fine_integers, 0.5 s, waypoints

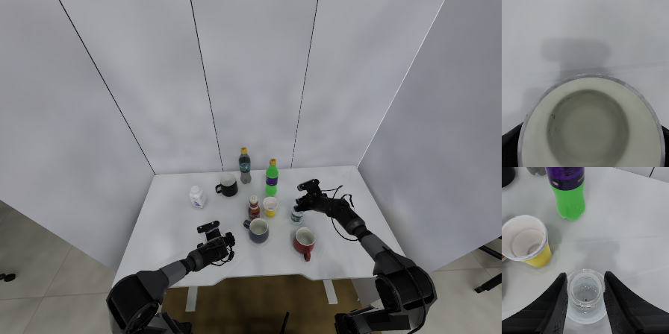R 408 -188 169, 64 29 -71, 40 -92 -1, 28. L 284 179 64, 45 18 -87, 36 -93 -1, 89. Camera -77 25 891, 69 -1 -72, -4 -100 -3
40814,-18804,16906,-27104,-5666,-11035,2846,28394,17865,6375,-28979,-5296,-7555,8877

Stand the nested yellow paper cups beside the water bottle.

39504,-19469,17973,-27084,-5737,-10947,9517,27906,17767,8287,-28890,-5205,-7576,9975
